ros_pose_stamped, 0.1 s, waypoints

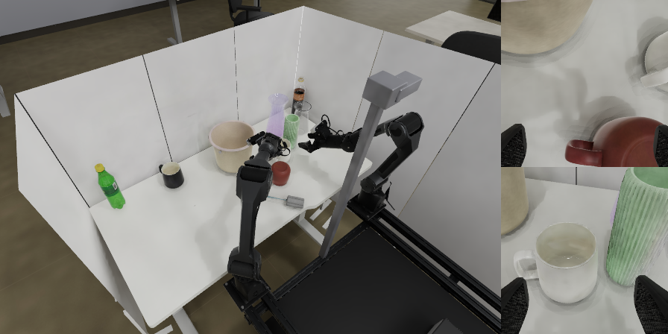R 339 -255 164, 86 22 -47, 27 -96 4, 72. L 364 -42 142, 42 -21 -88, -10 -98 18, 85. Camera -351 527 1049, 57 -39 -72, -57 -82 0
right_pose: {position: {x: 0.3394, y: -0.2548, z: 0.1635}, orientation: {x: -0.847, y: -0.127, z: -0.514, w: 0.053}}
right_gripper: {position: 0.0716}
left_pose: {position: {x: 0.3639, y: -0.0416, z: 0.1420}, orientation: {x: 0.970, y: -0.028, z: 0.221, w: 0.101}}
left_gripper: {position: 0.0850}

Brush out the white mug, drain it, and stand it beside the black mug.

right_pose: {position: {x: 0.3002, y: -0.2261, z: 0.1419}, orientation: {x: -0.884, y: -0.162, z: -0.435, w: 0.055}}
right_gripper: {position: 0.0447}
left_pose: {position: {x: 0.3701, y: -0.0733, z: 0.1421}, orientation: {x: 0.954, y: -0.106, z: 0.257, w: 0.111}}
left_gripper: {position: 0.0998}
